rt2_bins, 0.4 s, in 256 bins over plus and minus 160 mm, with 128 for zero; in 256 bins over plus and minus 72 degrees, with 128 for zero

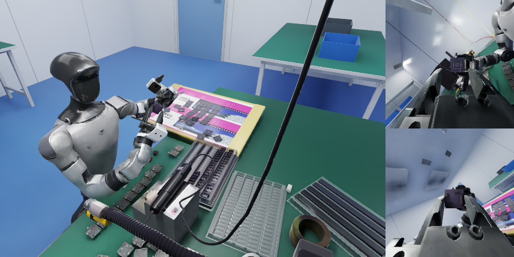R 185 135 307, -16 82 55, 53 54 -65, 37. L 166 185 311, 30 -92 25, -53 -37 -76, 49. Camera 641 -440 729, -39 72 -57, 88 47 0

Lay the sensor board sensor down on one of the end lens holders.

0 129 128 128 128 128 128 168 127 130 129 128 128 128 100
